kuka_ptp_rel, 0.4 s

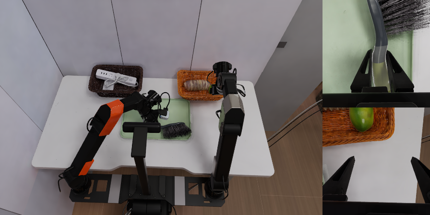R joints 0 112 -112 60 -16 -3, 418 -374 175, 44 -28 -85, -7 -96 28, 95. L joints -47 132 -111 51 -17 47, 283 -39 34, -6 -39 -92, -99 10 3, 22. Camera -305 -75 1090, 56 1 -83, 3 -100 0

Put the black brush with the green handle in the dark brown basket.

R: GRIP(96.8)
L: PTP_REL {A1 1.19, A2 -0.75, A3 -11.15, A4 12.68, A5 -0.25, A6 0.58}
L: GRIP(0.0)
